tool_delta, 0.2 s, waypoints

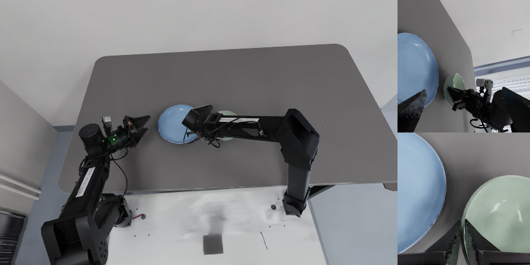R 26 783 455, 6 81 58, 97 -17 15, 5. L -201 662 401, 71 18 68, 30 -95 -6, 89. Camera 843, -2 88 48, 100 2 0

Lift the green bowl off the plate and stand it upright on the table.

R491503511497500499495 L503503497500501503501
